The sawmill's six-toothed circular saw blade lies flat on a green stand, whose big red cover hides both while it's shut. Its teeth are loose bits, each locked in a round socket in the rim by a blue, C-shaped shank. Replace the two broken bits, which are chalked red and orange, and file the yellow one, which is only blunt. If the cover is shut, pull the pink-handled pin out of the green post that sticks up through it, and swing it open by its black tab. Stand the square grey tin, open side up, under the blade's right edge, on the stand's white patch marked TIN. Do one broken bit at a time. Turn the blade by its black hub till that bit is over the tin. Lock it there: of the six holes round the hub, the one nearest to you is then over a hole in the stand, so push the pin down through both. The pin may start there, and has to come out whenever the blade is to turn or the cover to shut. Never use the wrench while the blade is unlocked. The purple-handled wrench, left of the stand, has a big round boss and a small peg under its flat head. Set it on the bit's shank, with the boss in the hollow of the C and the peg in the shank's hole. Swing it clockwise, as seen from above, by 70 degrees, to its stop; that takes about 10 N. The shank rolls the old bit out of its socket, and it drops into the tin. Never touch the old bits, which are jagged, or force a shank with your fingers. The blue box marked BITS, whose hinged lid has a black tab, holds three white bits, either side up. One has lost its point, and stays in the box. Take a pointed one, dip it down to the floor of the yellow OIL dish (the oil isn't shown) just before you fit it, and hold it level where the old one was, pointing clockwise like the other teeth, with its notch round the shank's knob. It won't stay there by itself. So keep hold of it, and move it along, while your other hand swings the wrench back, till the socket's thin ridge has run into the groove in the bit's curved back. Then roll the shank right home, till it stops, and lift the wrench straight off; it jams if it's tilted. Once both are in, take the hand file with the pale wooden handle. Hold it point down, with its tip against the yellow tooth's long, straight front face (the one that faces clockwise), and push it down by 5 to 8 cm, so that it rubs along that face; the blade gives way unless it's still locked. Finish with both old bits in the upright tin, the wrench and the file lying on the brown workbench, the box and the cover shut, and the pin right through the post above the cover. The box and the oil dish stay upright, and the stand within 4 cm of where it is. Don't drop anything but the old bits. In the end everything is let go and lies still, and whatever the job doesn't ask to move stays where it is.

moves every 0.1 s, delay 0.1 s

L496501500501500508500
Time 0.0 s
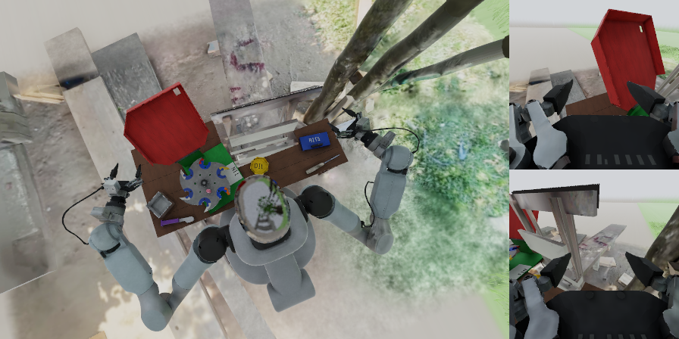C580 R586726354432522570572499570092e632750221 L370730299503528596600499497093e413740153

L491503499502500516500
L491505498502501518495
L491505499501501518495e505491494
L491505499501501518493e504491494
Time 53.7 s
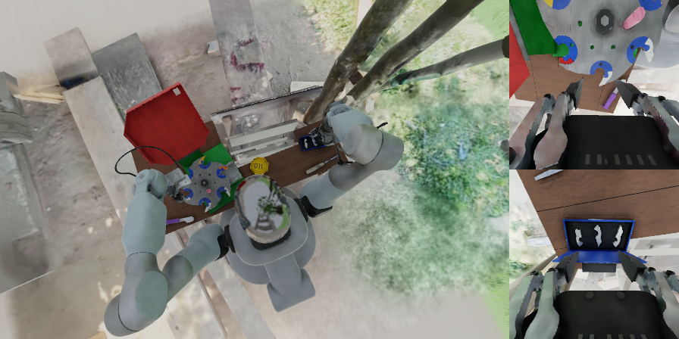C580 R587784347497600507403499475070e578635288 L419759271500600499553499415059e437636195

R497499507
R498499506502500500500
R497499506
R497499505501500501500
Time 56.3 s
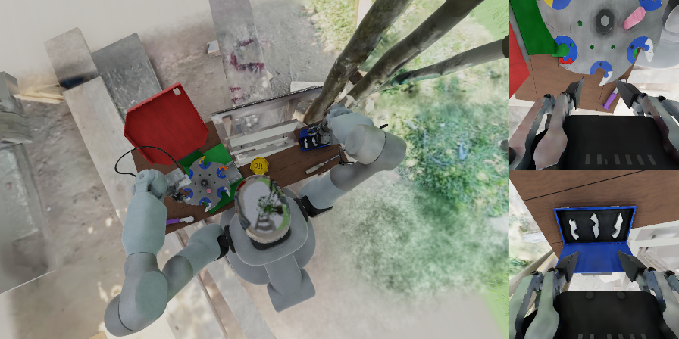C580 R584785350493599514402497478070e580635288 L419759271500600499553499415059e437636195

R486512483497509501485
R484512484497508501489
R489503488497506499491
R491496490497504498494
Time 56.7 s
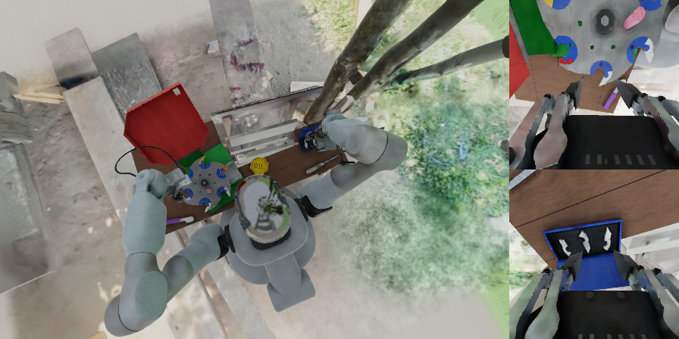C580 R580789343493599511401494491055e581635288 L419759271500600499553499415059e437636195

R492494494498503498500e498497493
R494496494498502498500e504499493
R493497496499502499500
R495497497
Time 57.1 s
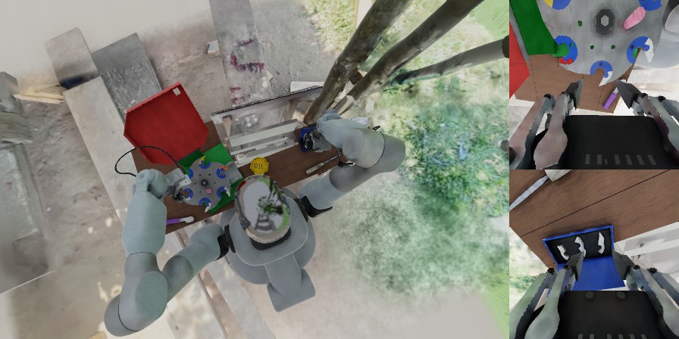C580 R577787340496600508400497496051e579634286 L419759271500600499553499415059e437636195

R497497497499501499500
R497497497e506500496
R497497497499501499500e508500495
R495498497499502499500
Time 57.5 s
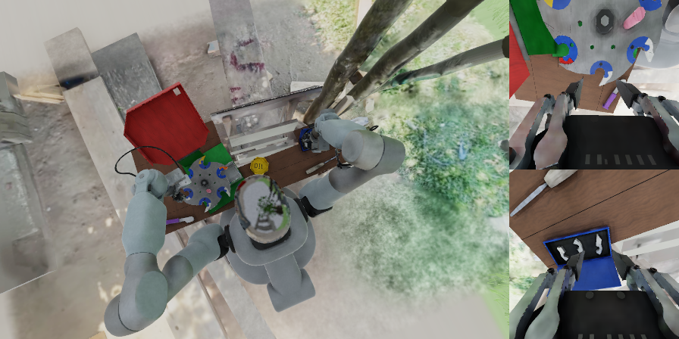C580 R575786339498600507400498498051e578634285 L419759271500600499553499415059e437636195

R498499498
Re504500499
Re506501499
hold
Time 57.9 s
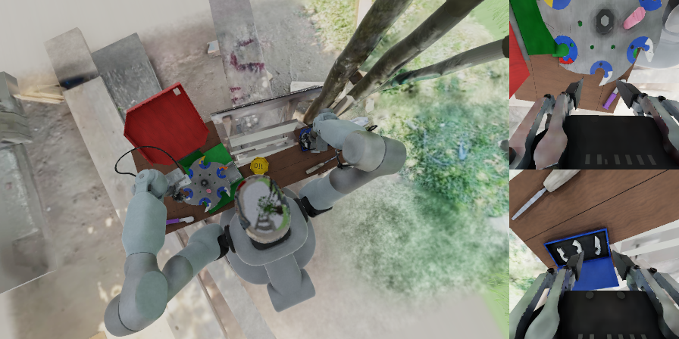C580 R575786338499600506400499499051e579634284 L419759271500600499553499415059e437636195

hold
hold
R500508500502500500485
R500517501504500500485
